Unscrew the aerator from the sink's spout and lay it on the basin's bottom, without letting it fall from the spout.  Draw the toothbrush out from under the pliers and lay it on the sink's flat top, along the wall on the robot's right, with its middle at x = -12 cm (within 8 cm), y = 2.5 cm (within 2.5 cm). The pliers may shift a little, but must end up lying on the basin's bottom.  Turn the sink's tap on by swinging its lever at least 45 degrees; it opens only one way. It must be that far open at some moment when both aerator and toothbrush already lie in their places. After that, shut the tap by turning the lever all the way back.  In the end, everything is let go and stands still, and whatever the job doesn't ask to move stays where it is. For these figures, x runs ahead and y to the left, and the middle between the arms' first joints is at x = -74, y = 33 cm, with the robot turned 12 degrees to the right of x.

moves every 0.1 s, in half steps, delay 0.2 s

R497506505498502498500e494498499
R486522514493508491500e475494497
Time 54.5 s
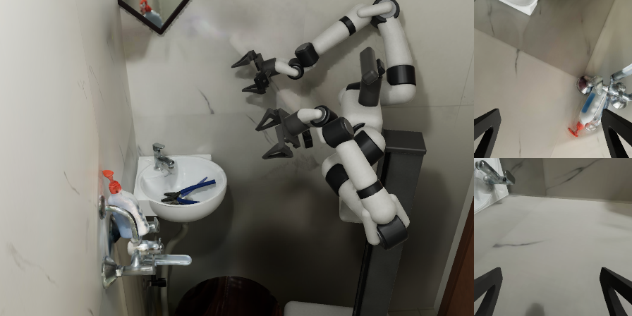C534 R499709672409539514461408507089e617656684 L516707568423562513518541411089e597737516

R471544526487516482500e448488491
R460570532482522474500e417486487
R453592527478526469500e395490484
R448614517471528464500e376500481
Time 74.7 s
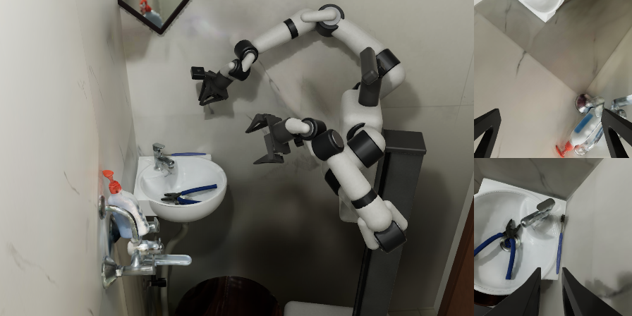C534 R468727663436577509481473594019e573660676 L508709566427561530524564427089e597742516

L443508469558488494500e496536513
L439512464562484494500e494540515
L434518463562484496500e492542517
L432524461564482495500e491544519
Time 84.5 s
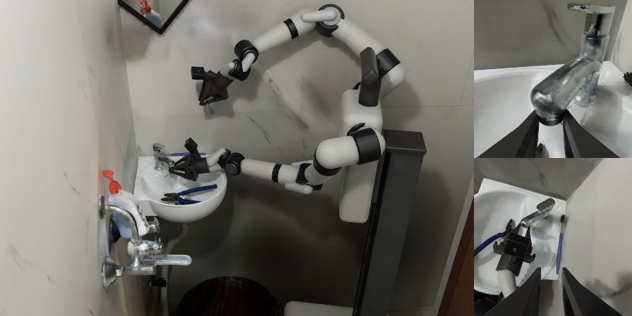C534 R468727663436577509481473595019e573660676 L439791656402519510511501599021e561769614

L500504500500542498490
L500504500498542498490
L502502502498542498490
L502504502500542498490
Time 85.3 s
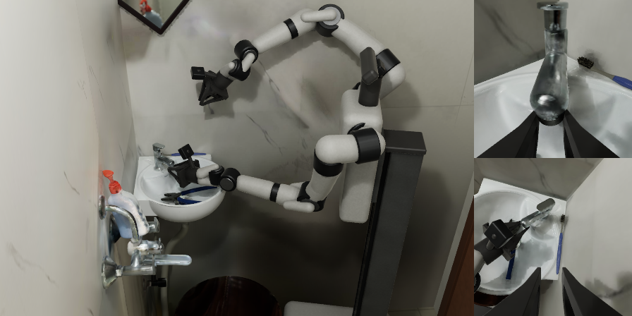C534 R468727663436577509481473595019e573660676 L439791657423520561563501578021e560776598

L502512502498544498490
L502512502498542498490
L502514502497542496490
L502516502497542496490
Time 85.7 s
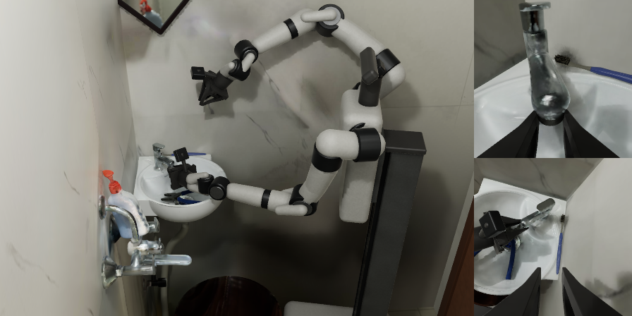C534 R468727663436577509481473595019e573660676 L440791657442519579581502559021e553774591

L502516502497542496490
L502518502493530495490
L500508502492520497490
L499494506490508499490
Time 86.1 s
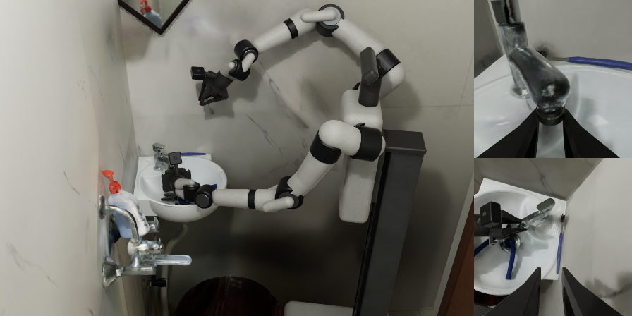C534 R468727663436577509481473595019e573660676 L441795656470521593595500530021e541763587

L495490505486500500490
L499496506490498499490
L500506498
L499506496
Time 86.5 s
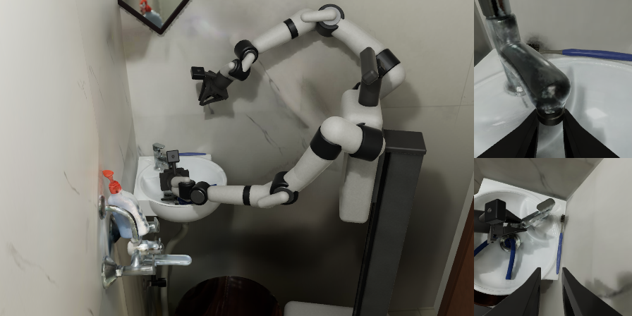C534 R468727663436577509481473595019e573660676 L440794657476528593597501524021e537759587

hold
hold
hold
hold
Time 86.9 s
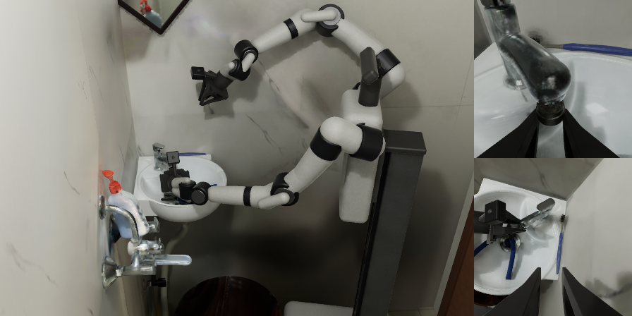C534 R468727663436577509481473595019e573660676 L441795657476529592597501525021e538760586

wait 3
L512500498496484499490
L524500495492470497490
L538510497489470493490
L540516499488474489490
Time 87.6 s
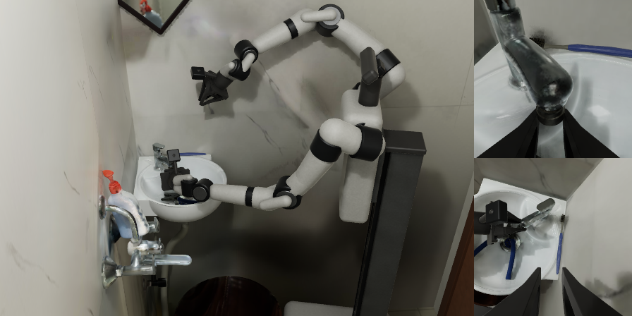C534 R468727663436577509481473595019e573660676 L441794657468533589594502533021e541763585

L536512501486476488490
L533508504484478488490
L531512508482482486490
L528512510480484487490
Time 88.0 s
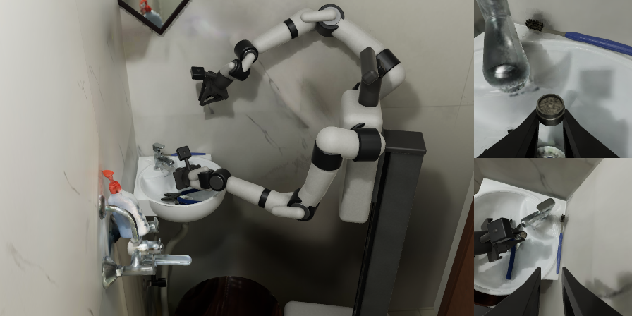C534 R468727663436577509481473595019e573660676 L448796657456543579587499550021e552773584

L520512511478488489490
L512504516479492491490
L505504520473496492490
L497504525469498492490
